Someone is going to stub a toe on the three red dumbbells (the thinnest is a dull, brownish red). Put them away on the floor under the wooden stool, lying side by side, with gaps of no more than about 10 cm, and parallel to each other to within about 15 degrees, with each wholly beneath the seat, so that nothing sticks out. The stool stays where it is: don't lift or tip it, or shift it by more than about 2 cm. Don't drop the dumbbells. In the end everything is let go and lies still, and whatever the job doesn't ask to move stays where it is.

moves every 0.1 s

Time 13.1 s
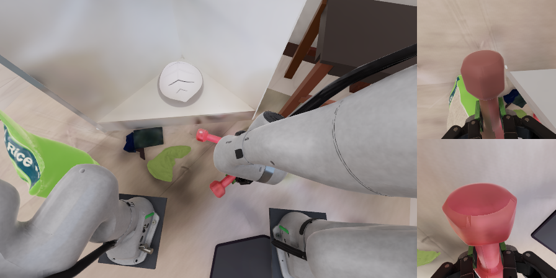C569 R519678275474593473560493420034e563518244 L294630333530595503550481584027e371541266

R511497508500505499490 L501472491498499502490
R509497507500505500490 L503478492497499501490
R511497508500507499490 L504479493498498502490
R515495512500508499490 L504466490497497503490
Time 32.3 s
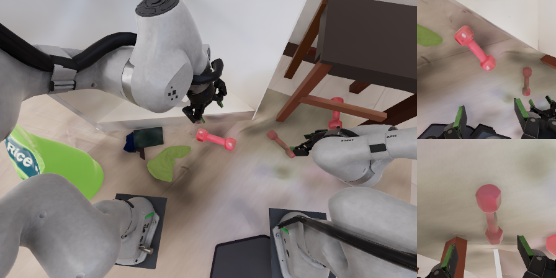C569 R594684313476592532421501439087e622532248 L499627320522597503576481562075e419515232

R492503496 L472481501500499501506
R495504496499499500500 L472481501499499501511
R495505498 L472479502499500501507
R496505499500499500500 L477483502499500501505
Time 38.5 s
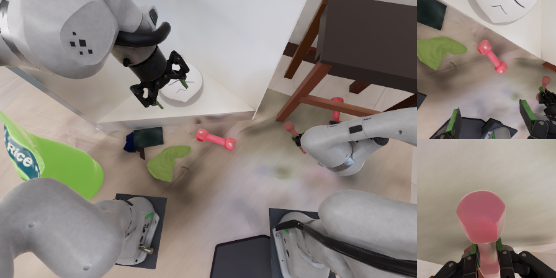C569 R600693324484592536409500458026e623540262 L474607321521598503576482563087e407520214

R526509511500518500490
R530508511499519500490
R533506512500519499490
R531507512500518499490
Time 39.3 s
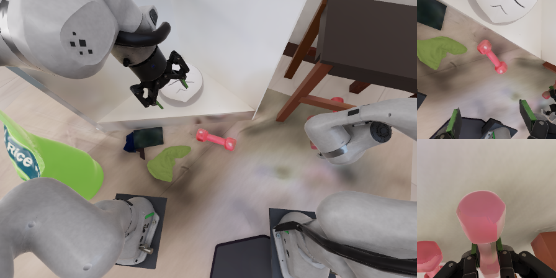C569 R624697331504592539401499512026e626547267 L474607321521598503576482563087e407520214

R520505504500513499490
R518506505500510499490
R516508504500508499490
R512508505499506500490
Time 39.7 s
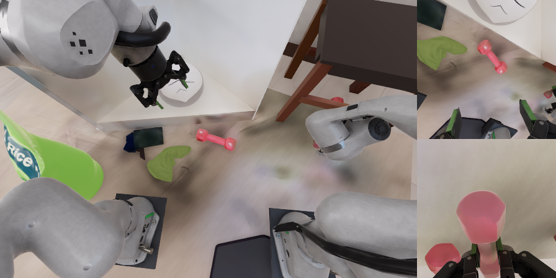C569 R631699333510592539403499526026e626549270 L474607321521598503576482563087e407520214

R509507507500505500490
R508508506499504499490
R508509506499503499490e495507512
R504506504
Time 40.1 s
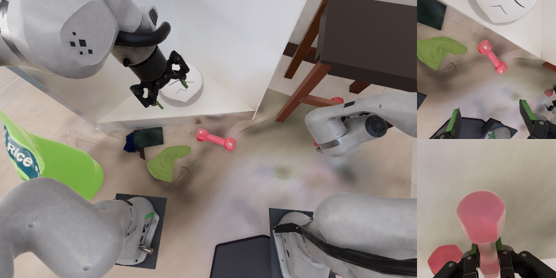C569 R634702336512592538405500531026e626551272 L474607321521598503576482563087e407520214

R503505504
R504506503
R506507504
R504507505500501499490
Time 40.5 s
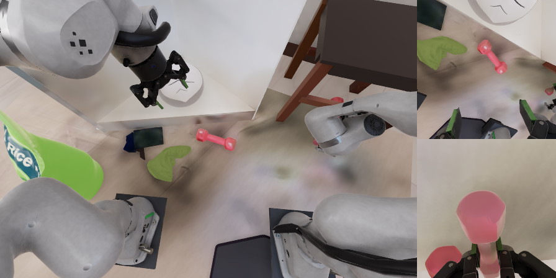C569 R635703337512592538405499532026e626553274 L474607321521598503576482563087e407520214

R503506505
R503506505
R503505503
R503503500
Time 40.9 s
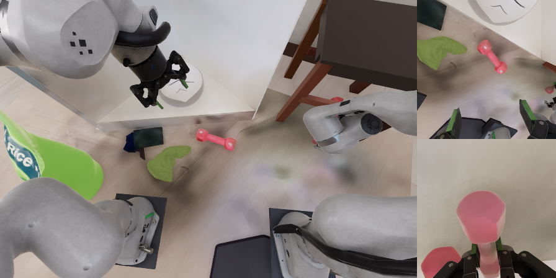C569 R635705339513592538405500532026e626555275 L474607321521598503576482563087e407520214

R502502498e495498503
R501502499e495498503
hold
hold
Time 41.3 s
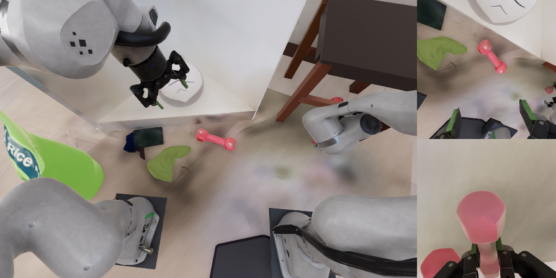C569 R635705339513592538405500532026e625555276 L474607321521598503576482563087e407520214

R502500499
hold
hold
hold
hold
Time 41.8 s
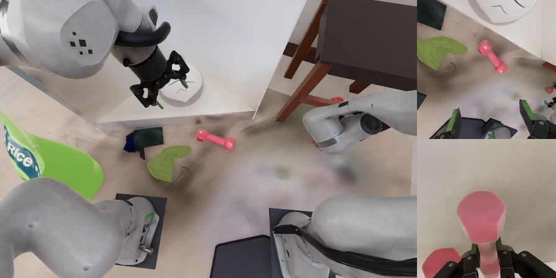C569 R636705339513592538405500532026e625555276 L474607321521598503576482563087e407520214

R500499500500500500514
R500498499500500500513
R500498499500500501514
R497501496499500501508
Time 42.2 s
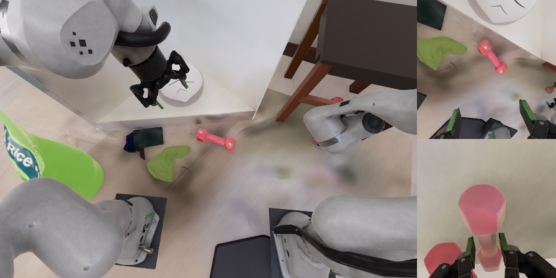C569 R636703340514591538405501532040e624553276 L474607321521598503576482563087e407520214

R496497493
R496490490
R493483484498500501500
R492482481497500502500
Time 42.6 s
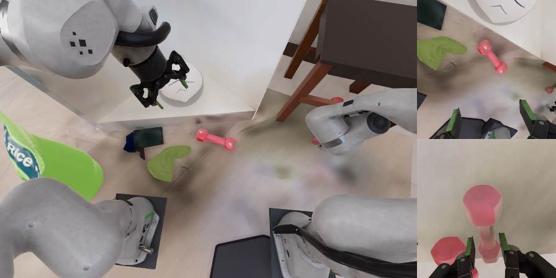C569 R635699337514592538405501532041e622548273 L474607321521598503576482563087e407520214

R490485474496500503491
R488490469494500503491
R487498464493500503480
R487502466493500503487
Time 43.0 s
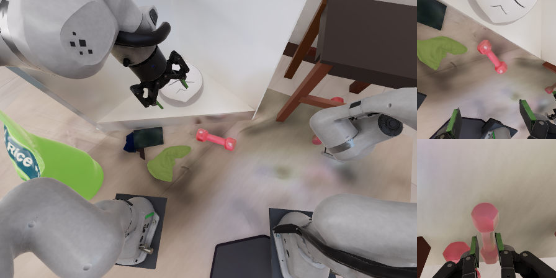C569 R631693324511595530405500532024e616538267 L474607321521598503576482563087e407520214

R488508467494500503479
R490511468494500502488
R492516475495500502490
R493519480495500502500
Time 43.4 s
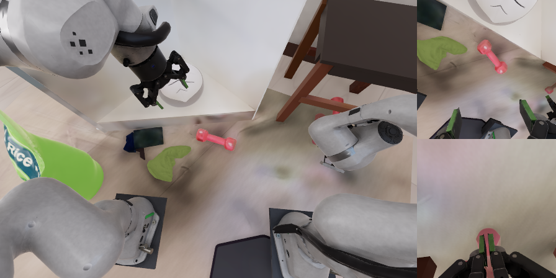C569 R627695314508597524405500532007e615537266 L474607321521598503576482563087e407520214

R496523492497500501500
R500523500497500501500
R502517509
R504511511
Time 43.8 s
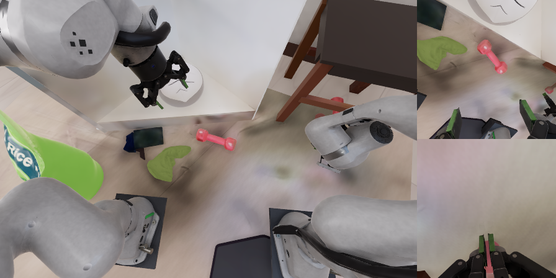C569 R627702315507598521405500532008e618542271 L474607321521598503576482563087e407520214

R503505512501500500500
R503506510502500500500
R504506514503500499500
R505505520504500499500
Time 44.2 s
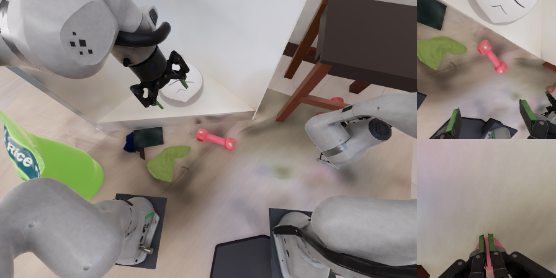C569 R629703320509597524405500532008e618544273 L474607321521598503576482563087e407520214

R506504523505500499500
R507505524505500499500
R507505523505500499500
R506505523505500499500
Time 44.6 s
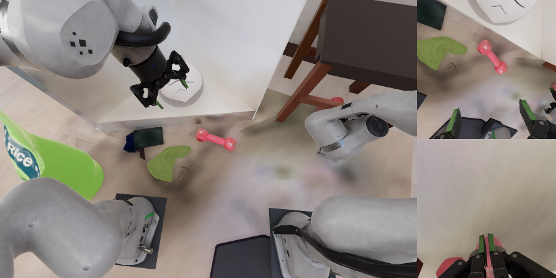C569 R633703329511595531405501532008e621548274 L474607321521598503576482563087e407520214

R504505519504500499500
R504505516503500500500
R504504514503500500500
R503504513
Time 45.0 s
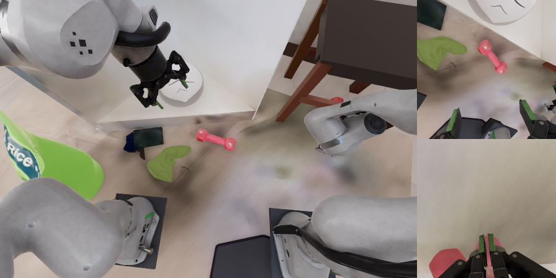C569 R634703335512593534405500532008e622550275 L474607321521598503576482563087e407520214

R501505507
R501505506501500500500
R501504507502500500500
R502505509
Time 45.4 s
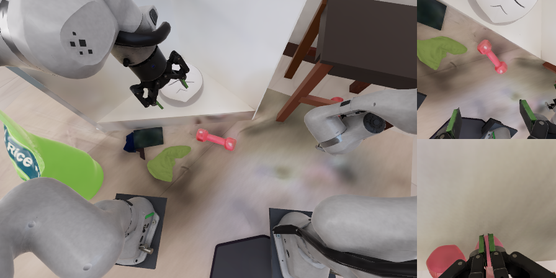C569 R635703338513592536405500532008e623552275 L474607321521598503576482563087e407520214

R501505508502500500500
R502504507
R501504507502500500500
R501505505
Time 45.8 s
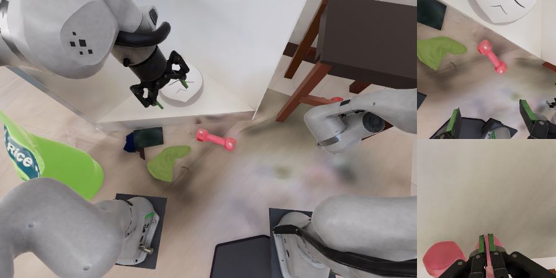C569 R636703341514591539405500532008e624553276 L474607321521598503576482563087e407520214

R500505503
R499505501
R499504501
R499504501
R499504501
R499504500
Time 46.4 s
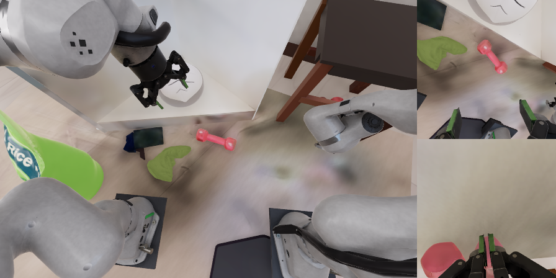C569 R636704341513591539405500533008e625554276 L474607321521598503576482563087e407520214

R500502500
hold
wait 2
R494496490500499500500
R489493481500498500500
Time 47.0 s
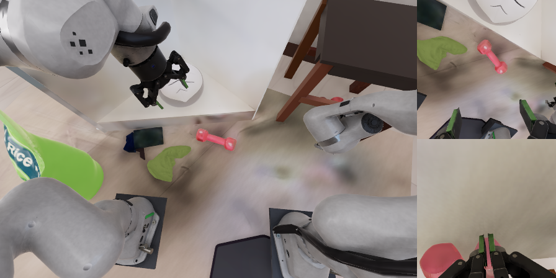C569 R635704340513591539405500532008e625554275 L474607321521598503576482563087e407520214

R479490475499495500500
R473489479499493500500
R468490487498491501500
R466493491498490501500
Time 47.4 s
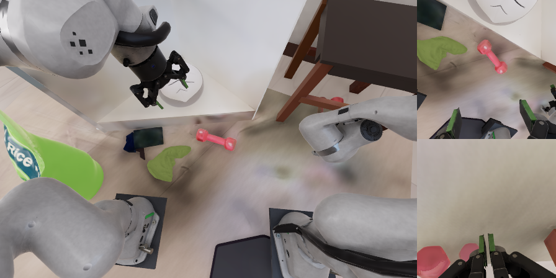C569 R624700333508592539402500520008e624549273 L474607321521598503576482563087e407520214

R467495495498489500500
R466495497499488500500
R466496497499488500500
R467496497498488500500
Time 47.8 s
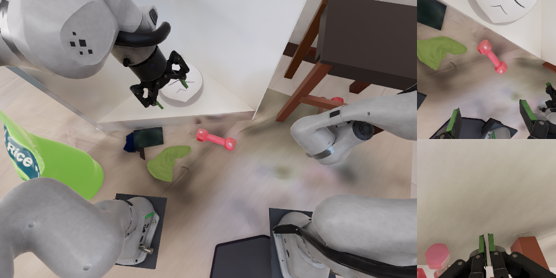C569 R610698333501592539400500502008e619547274 L474607321521598503576482563087e407520214

R467496497498488500500e481490505
R465495499498488500500
R467496496498488500511
R468497495499488500511
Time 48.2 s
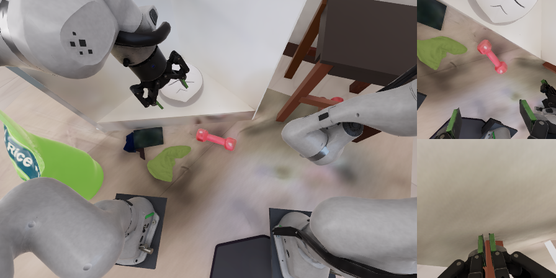C569 R595696334493593537401500483015e612544276 L474607321521598503576482563087e407520214

R468496496499488500518
R467495494499488500510
R466495495499488500518
R466495494499488500509
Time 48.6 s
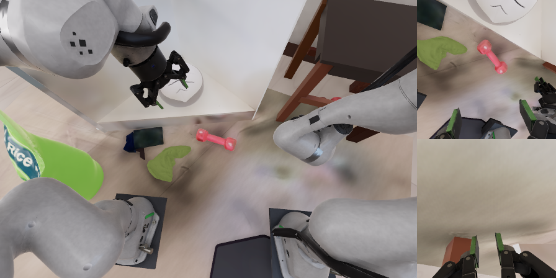C569 R581694333486593535406499465033e607542278 L474607321521598503576482563087e407520214

R468496494499488499518
R468495494499488499510
R467495494499488499518
R468495493499488500510
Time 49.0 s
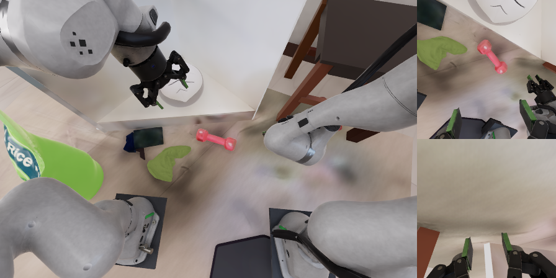C569 R566692332481593532414500448052e601539279 L474607321521598503576482563087e407520214

R469495494499488500518
R469495493499488499510
R468494493499489499519
R467493493499489499510
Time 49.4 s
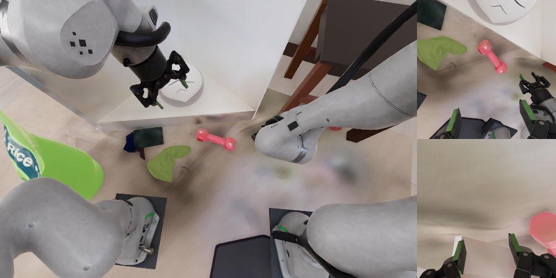C569 R552690330476593528425500434071e594537279 L474607321521598503576482563087e407520214

R469493492499489499518
R471492492499488499510
R469491492499488500512
R470491493499489500500
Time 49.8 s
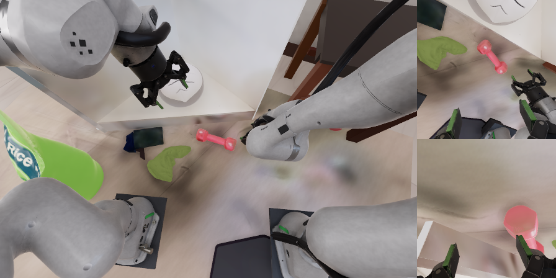C569 R539686328471593523438500421086e588534277 L474607321521598503576482563087e407520214

R471491493500489500500
R471490492500489500500
R475491492499491500500
R478493493499492500500
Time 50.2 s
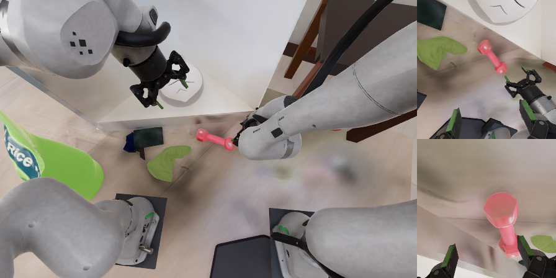C569 R527682326467593519451500413087e584531274 L474607321521598503576482563087e407520214

R480495494499493500500
R482497494499493500500
R486498495499494499500
R488499496500496499500
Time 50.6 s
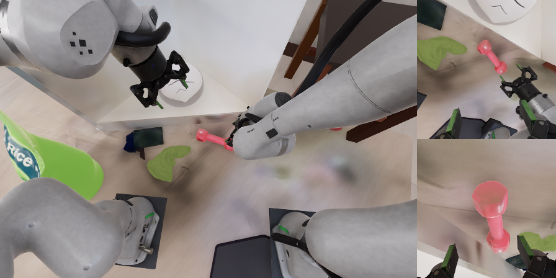C569 R519680325465592515460500408087e582531274 L474607321521598503576482563087e407520214

R489501496500496500500
R491503496499497500500
R492505498499497500500
R491506498
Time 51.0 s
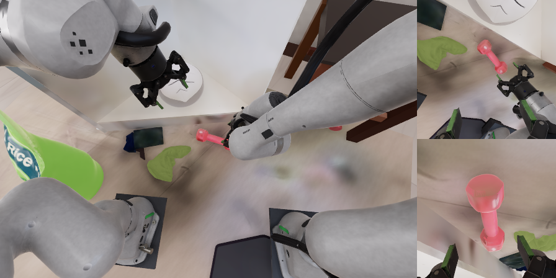C569 R515681324464592514465500407087e580532275 L474607321521598503576482563087e407520214

R492507498500498499500
R494508498
R496507499
R498507499
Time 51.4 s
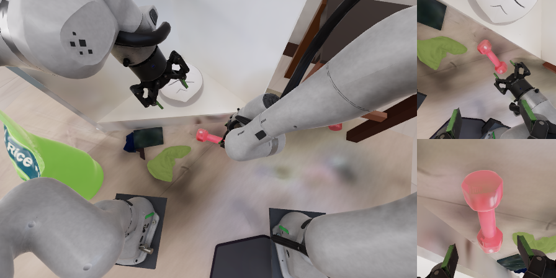C569 R512683324464592513466500406087e577534278 L474607321521598503576482563087e407520214

R498508499
R498509499499499500500
R498506499
R501503500
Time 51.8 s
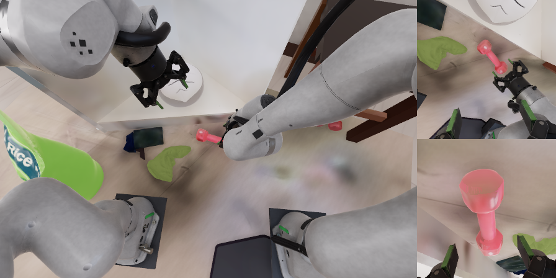C569 R511685325464592512467500406087e577536280 L474607321521598503576482563087e407520214

R502501498
R502501497
R502501497
R502501497
R502500499
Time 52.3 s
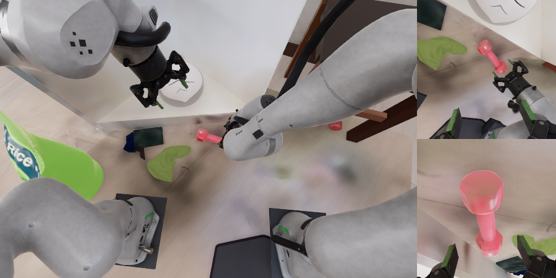C569 R511686324464592512467499406087e577536280 L474607321521598503576482563087e407520214

hold
hold
hold
hold
R495509500500500500495
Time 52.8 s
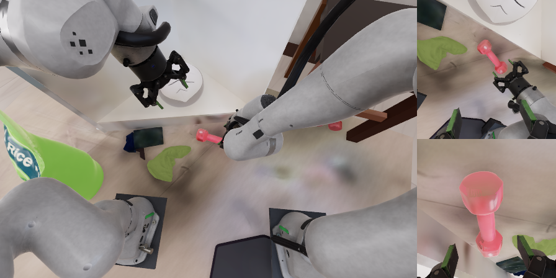C569 R511686324464593512467499406087e577535280 L474607321521598503576482563087e407520214

R491518500500500500495
R486527502501500500483
R487530504501500500487
R490525505501500500481
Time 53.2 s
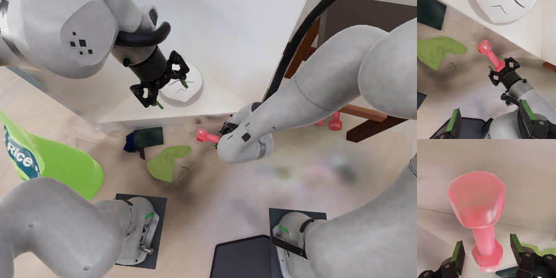C569 R507695324464593512467500405070e571543287 L474607321521598503576482563087e407520214

R492521505500500500490
R495515504500500500489
R496513503
R497508502501500500460
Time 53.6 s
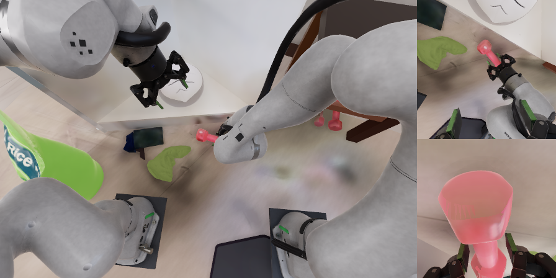C569 R504702325464593512468500405056e568549291 L474607321521598503576482563087e407520214

R499505501500500500460
R499502501500500500460
R499501501500500501460
R499501499500500501463
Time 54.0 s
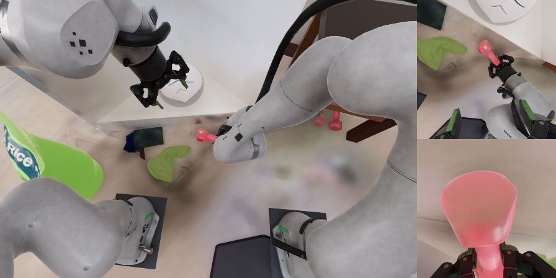C569 R504702326464593512467500405036e567550292 L474607321521598503576482563087e407520214

R499501498500500501464
R499493498500500500464
R500485498500500500464
R503474498500501500490
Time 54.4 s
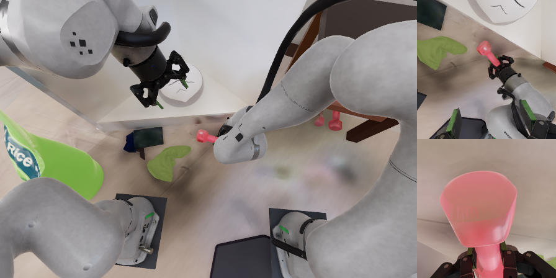C569 R505701324465593511468499405036e568548290 L474607321521598503576482563087e407520214

R505464503501503501490
R509466506502505501490
R512474504501505500490
R506485502
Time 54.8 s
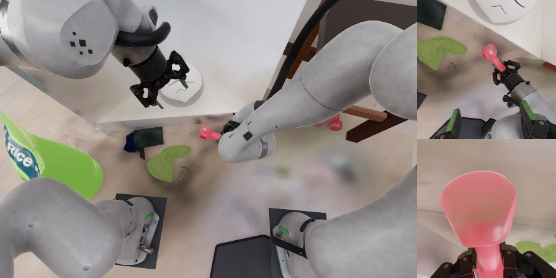C569 R510692324466593512463499407036e572540284 L474607321521598503576482563087e407520214

R499489504
R495491506
R496493506
R497493506
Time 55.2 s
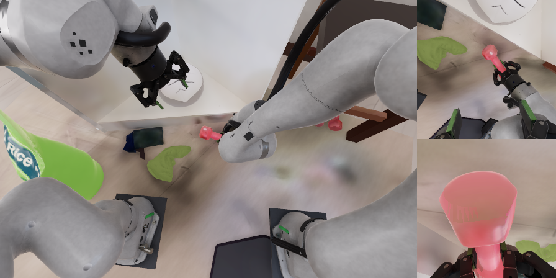C569 R509692324466593512462498407036e572539284 L474607321521598503576482563087e407520214

R497493506
R498494504
R499496501
hold
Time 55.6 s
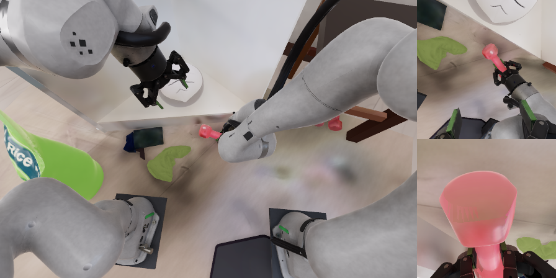C569 R509690325465593514462499407036e572539283 L474607321521598503576482563087e407520214

hold
R500499502
hold
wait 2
R511497499500502500490
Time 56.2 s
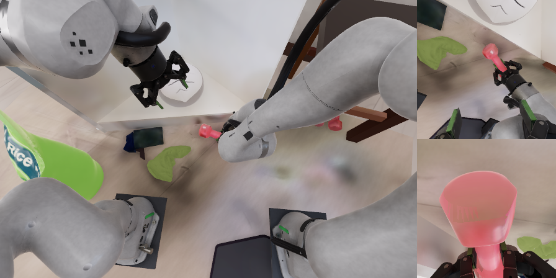C569 R509690325465593514461500408036e573538283 L474607321521598503576482563087e407520214

R523495498500504500490
R535495496500507500490
R537498495500509500490
R533501495500511500490
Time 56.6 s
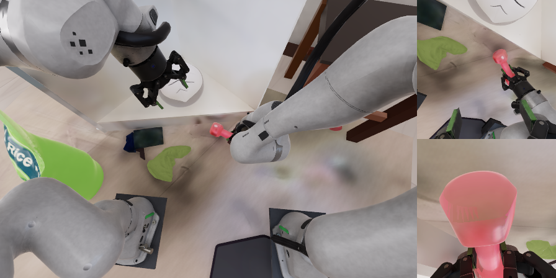C569 R523689324467593518451499413036e580536281 L474607321521598503576482563087e407520214

R532501495500512500490
R533501495500512500490
R535501495500512499490
R534502495500512499490
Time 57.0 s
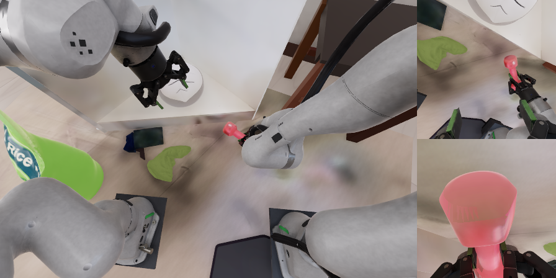C569 R536689322471593522437499422036e585536280 L474607321521598503576482563087e407520214

R533502495500513499490
R533502495500513500490
R535502495500512500490
R535502495500512500490
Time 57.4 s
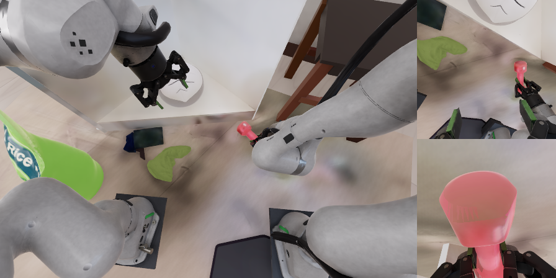C569 R550690320477594527423499436036e591536278 L474607321521598503576482563087e407520214

R534502495500513500490
R532502494500513500490
R533502494499513500490
R534502495499513500490
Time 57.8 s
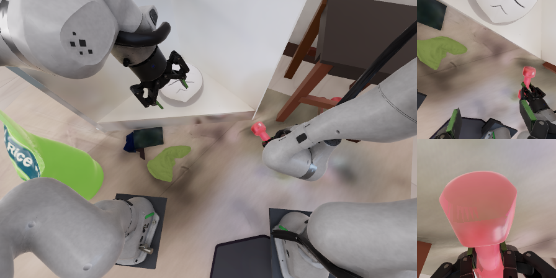C569 R564691318483594530412499453036e598536277 L474607321521598503576482563087e407520214

R535501496500513499490
R534500497500513499490
R533500496500513500490
R534501498500513500490
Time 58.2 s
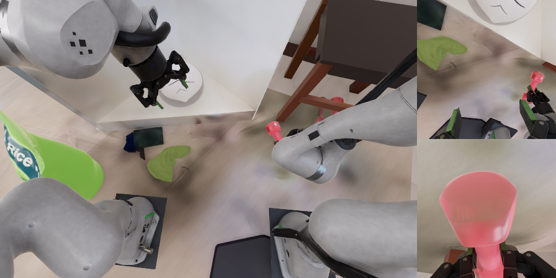C569 R579691317489594532404499471036e604536274 L474607321521598503576482563087e407520214

R536501499500514499490
R534501502500514499490
R532501505500514500490
R532502511501515500490
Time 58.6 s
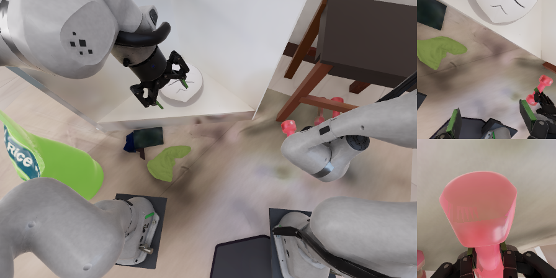C569 R595692318498594534400499496036e609537272 L474607321521598503576482563087e407520214

R533504513501515500490
R528506518501514499490
R525506521501513499490
R521507522501511499490e504511510
